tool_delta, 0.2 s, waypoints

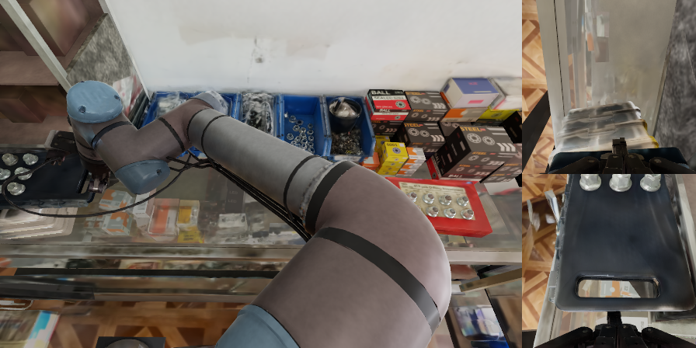R -393 575 342, -41 91 5, -3 -7 100, 0. L -776 573 331, 40 91 10, -3 -9 100, 0. Camera 759, 1 84 54, 100 -1 0

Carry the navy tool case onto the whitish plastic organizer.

R519501508500501499501 L514499495500499500500
